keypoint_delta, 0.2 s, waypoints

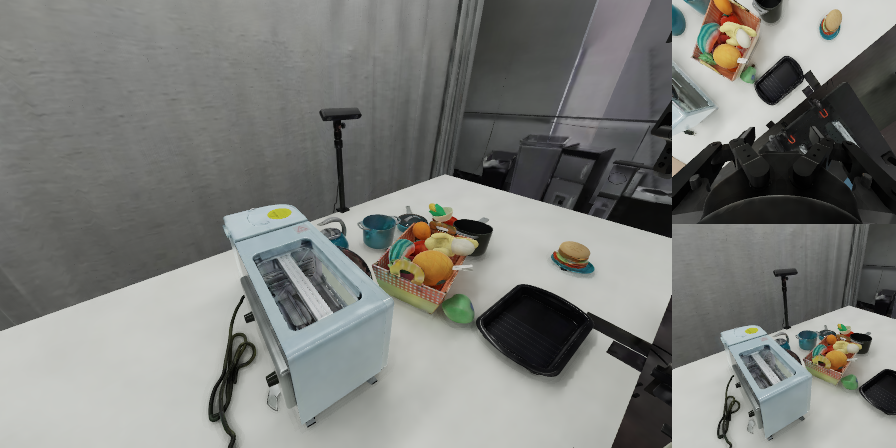R 426 106 279, 1 100 -1, 100 -1 -10, 85. Camera 507, -2 50 87, 100 3 0

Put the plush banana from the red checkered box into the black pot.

R503530530486493504486505529
